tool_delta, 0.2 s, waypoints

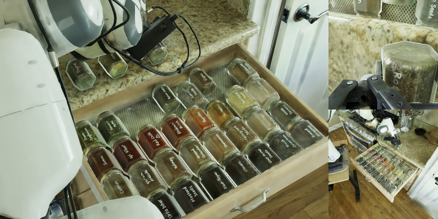R -30 815 962, 34 89 31, -75 45 -48, 60. Camera 852, 0 74 67, 100 0 0

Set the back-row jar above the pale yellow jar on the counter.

R493493504503501503460
